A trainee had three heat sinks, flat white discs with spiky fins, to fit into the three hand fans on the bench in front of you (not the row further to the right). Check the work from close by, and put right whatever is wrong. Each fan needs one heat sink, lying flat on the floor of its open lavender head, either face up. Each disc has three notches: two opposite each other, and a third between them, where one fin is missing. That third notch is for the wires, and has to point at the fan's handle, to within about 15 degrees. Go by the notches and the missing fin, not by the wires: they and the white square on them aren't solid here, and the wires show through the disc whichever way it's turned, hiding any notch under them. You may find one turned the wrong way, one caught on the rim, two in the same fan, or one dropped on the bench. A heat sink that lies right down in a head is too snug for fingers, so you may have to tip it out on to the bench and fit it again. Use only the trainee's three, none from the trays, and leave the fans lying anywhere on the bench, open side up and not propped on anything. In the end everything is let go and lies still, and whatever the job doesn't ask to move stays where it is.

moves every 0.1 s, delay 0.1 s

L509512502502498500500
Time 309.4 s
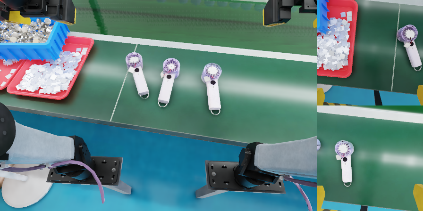C560 R572564337502589546600500495093 L436565346502589545600501495093

L518523503504496501500
L517521503504496500500
L517516506509493501494
L516514510512490501494
L520523509512489501495
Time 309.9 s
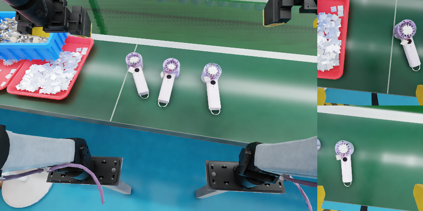C560 R572564337502589546600500495093 L444577346500590545600501496088

L523524511513489500493
L521523514514487500494
L521522516514487500500
L521521516515487500495
L520521516515486500495
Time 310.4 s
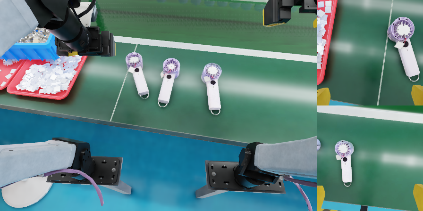C560 R572564337502589546600500495093 L455591346496587549600504501080

L520521515516486499500
L521520516516486499495
L521522517515486499495
L522524517514486499500
L522527516514486499495
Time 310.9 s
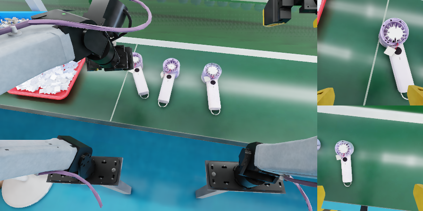C560 R572564337502589546600500495093 L467605348490581558599505510072

L522527515514486499495
L520524514514486498500
L513514513512488498500
L510511512511489498500
L508509511510490498500
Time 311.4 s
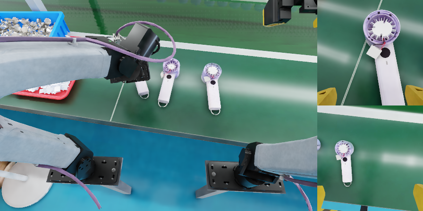C560 R572564337502589546600500495093 L475616351484575564598504519068

L508512508509492499500
L506512505507493500500
L504509505507493500500
L503506505506494500500
L502506504505495501500
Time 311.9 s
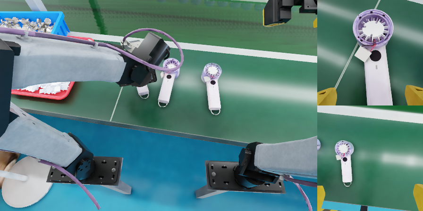C560 R572564337502589546600500495093 L480621353482572567597502524068

L501506503505495501500
L501507502504495502500
L501507502504495501500
L498505502504496501500
L497501502504496501500
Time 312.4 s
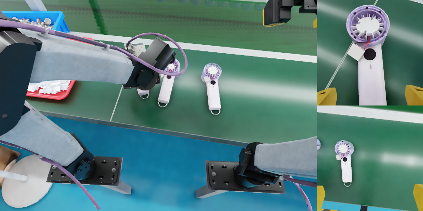C560 R572564337502589546600500495093 L482623353481571568597501526068

L496500502503497501500
L495500501502497502500
L496501500502497502500
L495501500502497502500
L496501500502498502500
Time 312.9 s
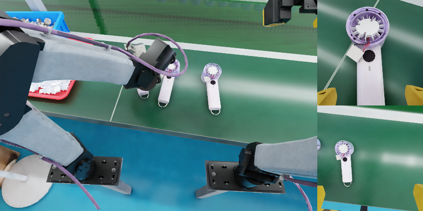C560 R572564337502589546600500495093 L482623354480569569596501528068

L497501500
L498501499
hold
hold
hold
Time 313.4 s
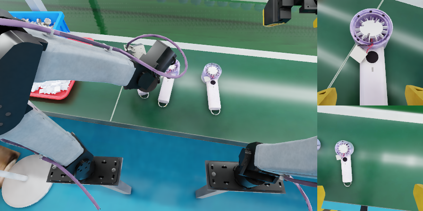C560 R572564337502589546600500495093 L481623354478568570596502529068

L500510507
L499518512
L499523515499500500500
L499515512
L500510513
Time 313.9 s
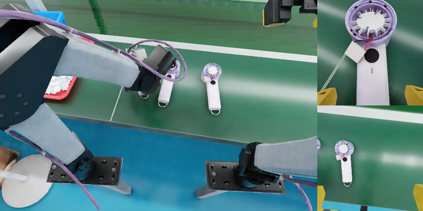C560 R572564337502589546600500495093 L480630356476568569595503531068

L501508512
L500511511
L500512508
L502509507
L502508507498502499500
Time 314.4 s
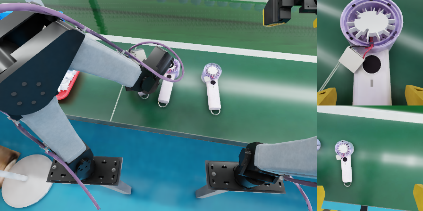C560 R572564337502589546600500495093 L480633359475567570595502531068

L501508507498502499500
L501509507498502499500
L501507507498503499500
L502505505498503498500
L503503504498503498500
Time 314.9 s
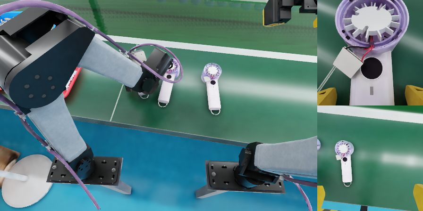C560 R572564337502589546600500495093 L479635361475567570595502532067

L503503502498503499500
L502503502497503499500
L502503501497503499500
L501503501498503499500
L502502501
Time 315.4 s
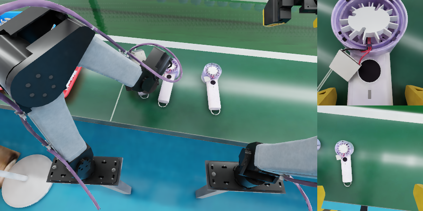C560 R572564337502589546600500495093 L480636361476568570595502531067

hold
hold
hold
hold
hold
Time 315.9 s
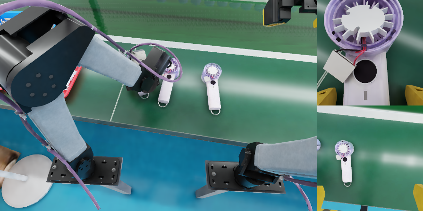C560 R572564337502589546600500495093 L480636361478568570596501529067

L499500500500499501494
L499500500500499501494
L499499500500499500488
L499498500500499500488
L499498500500499500488
L499498500500499500488
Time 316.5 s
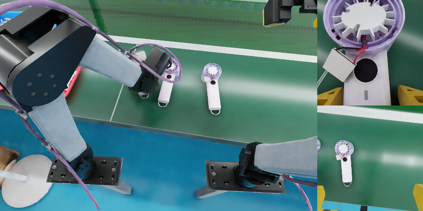C560 R572564337502589546600500495093 L480636361478569569596502529048

L499498500500499500488
L499498500500499500488
L500498500500500500488
L500498500500500500488
L500498500500500500494
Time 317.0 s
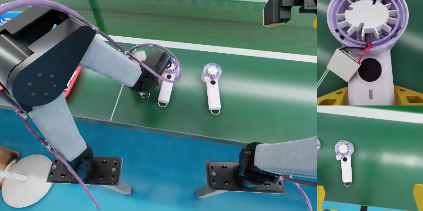C560 R572564337502589546600500495093 L480636361478569569596502529039

L500498500500500500494
L500493500500500500494
L500488500500500500504
L501483501499498496500
L503479501498497492500
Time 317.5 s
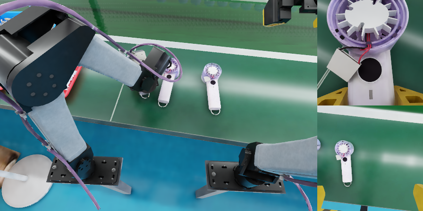C560 R572564337502589546600500495093 L480636361477570568596503529039

L506475503496494485500
L510472505495492479500
L511471504493491475500
L511473500492491474500
L510476495491491473500
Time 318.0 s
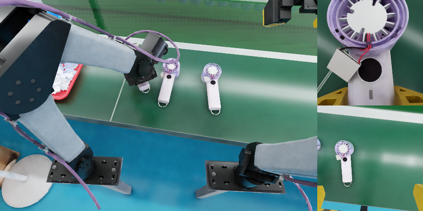C560 R572564337502589546600500495093 L479630361484580557591490539039

L510477492490491473500
L510476490490491472500
L510475489491491472500
L510474488492492471500
L510474488492492471500
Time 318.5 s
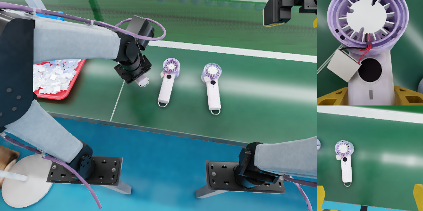C560 R572564337502589546600500495093 L478625356501590543579473555039

L510475488492492471500
L509475487491492471500
L509476486491493471500
L508476485491493470500
L507478485492494470500
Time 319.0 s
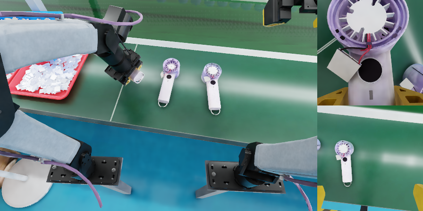C560 R572564337502589546600500495093 L476619351521592532559462571039

L507480484491494470500
L507484482491495470500
L507487481490495470500
L507487482490495470500
L507486484490495470500
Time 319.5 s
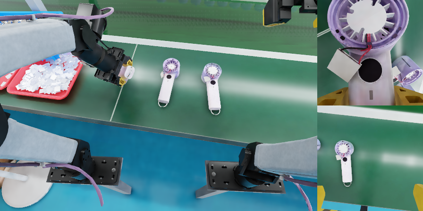C560 R572564337502589546600500495093 L472616346543586525536458583039

L507486487491496469500
L507486489491496468500
L507487492491496468500
L508489494490496468500
L508492496489496467500
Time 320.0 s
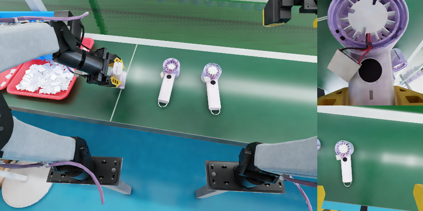C560 R572564337502589546600500495093 L468613345562575524514460590039

L508493497489495467500
L507491498490495467500
L507489499490494466500
L506487500490494466500
L505485500490493465500
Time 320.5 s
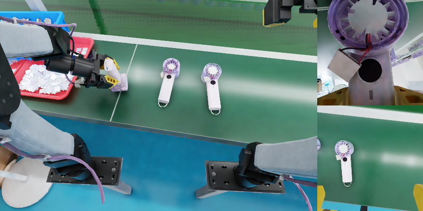C560 R572564337502589546600500495093 L465615347579557522492473596039

L507484499493496472500
L506485498493496473500
L505486498491496473500
L504487499491495475500
L502489499491495475500
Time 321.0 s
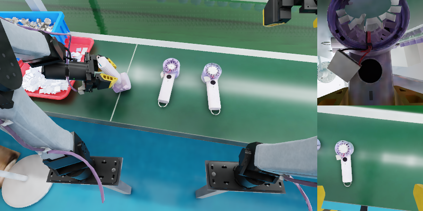C560 R572564337502589546600500495093 L463613348589538525479485597039

L502490498490494475500
L501491498490494475500
L502492497493496481500
L505492496495498486500
L506493496496499490500
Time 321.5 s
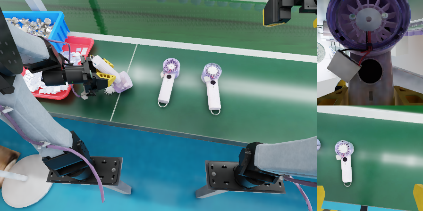C560 R572564337502589546600500495093 L462613349593525528472495596039

L505493497497499491500
L505493497497499491500
L505493497497500491500
L505493497497500492500
L504493499499499493500
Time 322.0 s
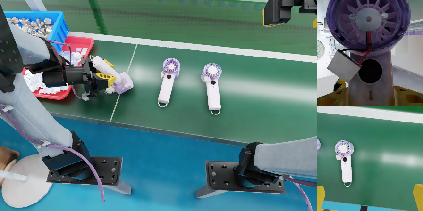C560 R572564337502589546600500495093 L463613348594522528472500596039

L502493501501499496500
L501494502502499497500
L500495501
L500497501
L500498500
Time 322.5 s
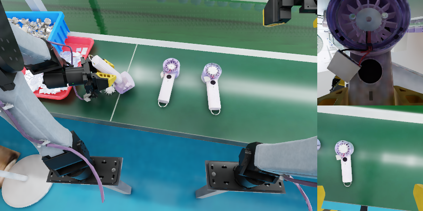C560 R572564337502589546600500495093 L463612348594519528471501596039

hold
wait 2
L504497498504503508500
L507495497508506515500
L509494495511508521500
L509497496513509526500
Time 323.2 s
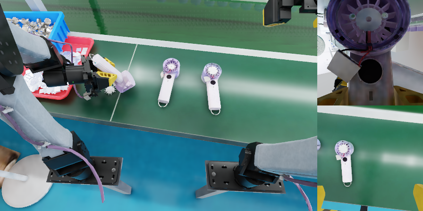C560 R572564337502589546600500495093 L465608347594523526475493597039

L507503497512509528500
L505507498512508529500
L504509499513508530500
L502509500515507530500
L501510502516507530500
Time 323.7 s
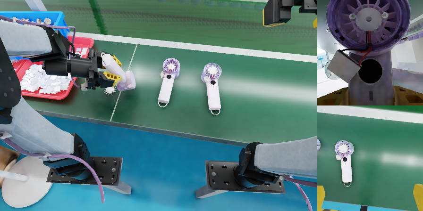C560 R572564337502589546600500495093 L471607343587545518493475597039

L500511503516506530500
L499512505516506531500
L499511508517506531500
L498509513518505531500
L497508518519505531500
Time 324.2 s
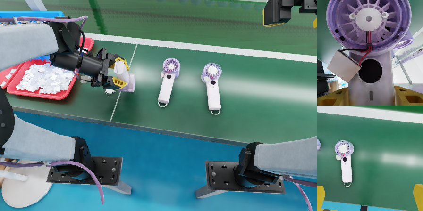C560 R572564337502589546600500495093 L476609338573566514516463592039

L496507524520504531500
L495505529522504531500
L495501536525504531500
L495497542527504530500
L496495548529505530500
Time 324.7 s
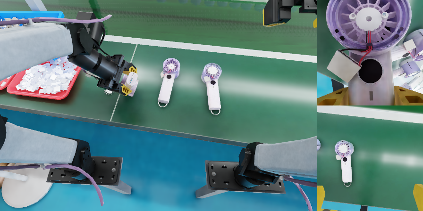C560 R572564337502589546600500495093 L479615337553584512541463584039

L496496550529505529500
L496498552529506530500
L495500553529506530500
L495498554529506529500
L495494555530506529500
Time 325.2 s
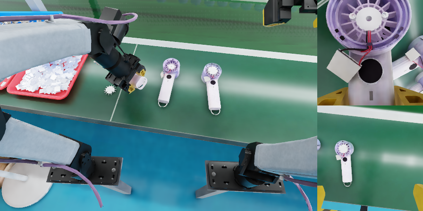C560 R572564337502589546600500495093 L482619342530593520563465569039

L495491556531506528500
L495489556532506528500
L495487555532506528500
L494485554532506528500
L494484552532507528500
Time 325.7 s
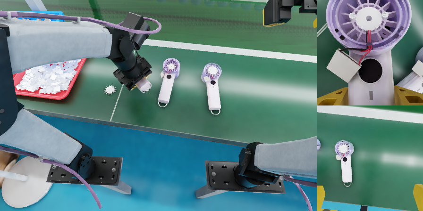C560 R572564337502589546600500495093 L483624347508594533582475552039

L493483551532507528500
L492486546532506528500
L490490542531506528500
L487495535531506529500
L484496532530505529500
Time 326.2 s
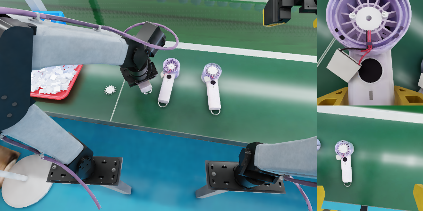C560 R572564337502589546600500495093 L482627353491586550594491533039

L487495531527502522500
L491492532525498514500
L494488532522496508500
L496487529521495506500
L496487526519495505500
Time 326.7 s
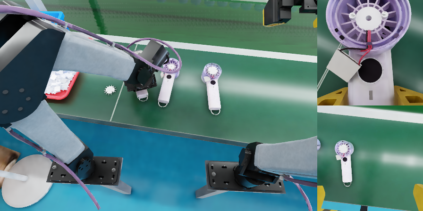C560 R572564337502589546600500495093 L480633354483579558597502525039

L495489525518494505500
L495489523517494505500
L495489523517494505500
L495490522517494504500
L495488522516494504500
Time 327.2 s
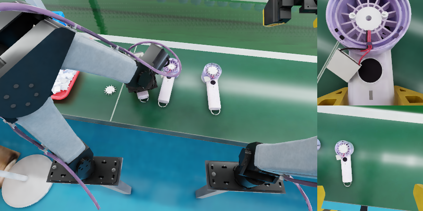C560 R572564337502589546600500495093 L480636355483578560597501525039

L494487521515494505500
L494487519514494505500
L494487519514495505500
L494487519514495505500
L494487519514495505500
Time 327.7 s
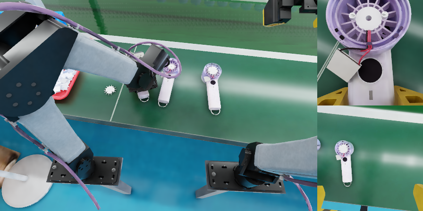C560 R572564337502589546600500495093 L480636356483577562597501526039

L493487517513495504500
L494486514512495504500
L494486512510495503500
L495488511509496503500
L496491508506497502500
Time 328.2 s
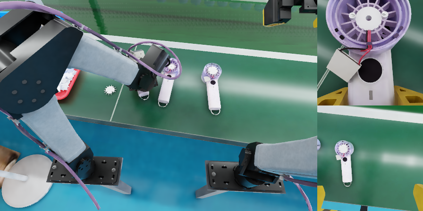C560 R572564337502589546600500495093 L480634359479571567596501528039

L497494505504498501500
L498497502
L499498501
hold
hold
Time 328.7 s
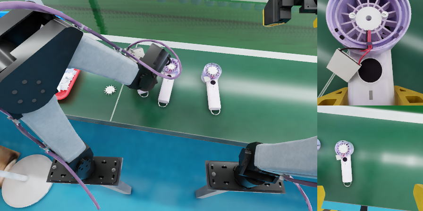C560 R572564337502589546600500495093 L479633361477568569595501530039

hold
L500504499
L500508499
L500511499
L500513499
L500512498
L500509499
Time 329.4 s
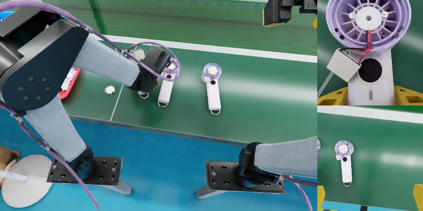C560 R572564337502589546600500495093 L479635361477568569595502530039

L500506499500500500522
L500505499500500500522
L500506498499500500514
L499508496
L499509495496501501500
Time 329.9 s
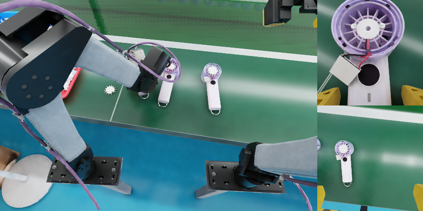C560 R572564337502589546600500495093 L479635362477566571595500531060

L498508495496501501500
L499493492495501500500
L500479489494501499500
L495470486487501496500
L492462487482501492500
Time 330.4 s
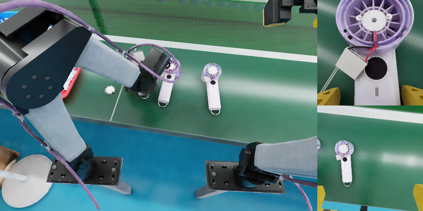C560 R572564337502589546600500495093 L478634359475570567595505530060

L486468486477500489500
L474481481472500490500
L469496474469502491506
L470500471468504491506
L474499472469505489505
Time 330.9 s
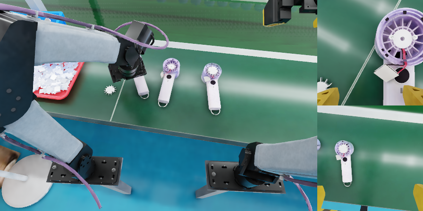C560 R572564337502589546600500495093 L469626358480585548594503534064

L477495475471505488500
L480494477473505487500
L484497477475506488500
L488500477476506489500
L496501479482506492500
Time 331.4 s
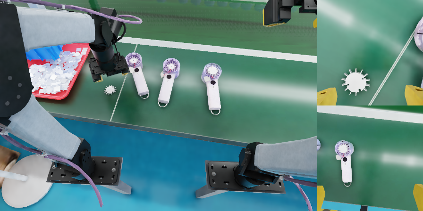C560 R572564337502589546600500495093 L455627353490598520594503533067

L499500482485505492500
L501500485488504493500
L499501488489502493500
L498501490490501493500
L499500490490501493500
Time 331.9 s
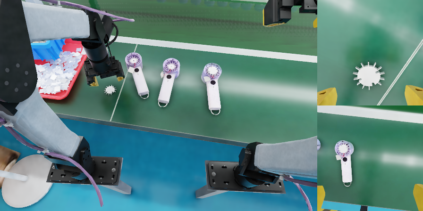C560 R572564337502589546600500495093 L452629350493599508595504530067

L499499491491501494500
L499499491491501494500
L501497491492501494500
L503495492494501494500
L505494493495500495500
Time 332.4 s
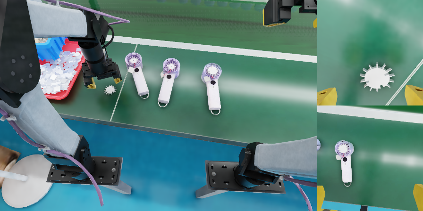C560 R572564337502589546600500495093 L450631349495600503595504529067

L506493493495500495500
L505493493496500495500
L505494493496500495500
L504495493496500496500
L503496494497500497500
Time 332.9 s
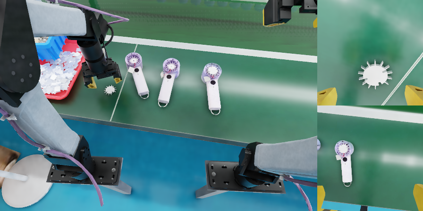C560 R572564337502589546600500495093 L451630348498600501596502529067

L502497496
L500499497
hold
hold
hold
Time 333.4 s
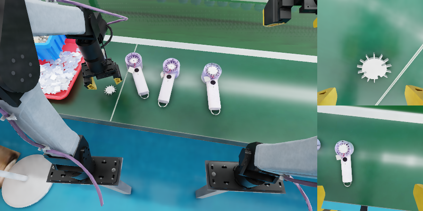C560 R572564337502589546600500495093 L451630347500600499596501529067

hold
L502506502
L503512503
L504516503
L505518503500499501500
L504520502
L503520501
L503520501
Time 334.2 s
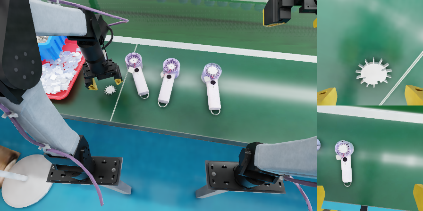C560 R572564337502589546600500495093 L451632348500600498596501529067

L503518500
L503518501
L503518501
L503517501
L502515500
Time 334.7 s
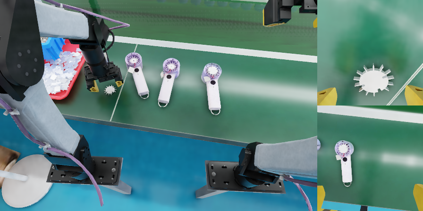C560 R572564337502589546600500495093 L451635348500600498596501529067

L502512500
L502511500
L502511499
L502511499
L502509499
